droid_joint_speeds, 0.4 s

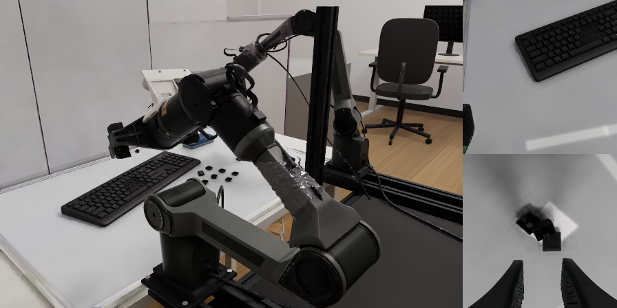R joints 17 107 -65 -6 56 -25, 309 -233 72, -7 -10 -99, 70 -71 2, 24. L joints -2 -3 -29 -4 67 8, 103 291 253, 83 -10 -55, -15 -99 -5, 100. Camera -427 667 480, 61 -70 -36, -75 -66 0

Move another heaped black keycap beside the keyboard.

[-0.05, 0.01, 0.02, -0.01, -0.04, -0.06, 0.76, 0.00, 0.00, 0.00, 0.00, 0.00, 0.00, 0.00]
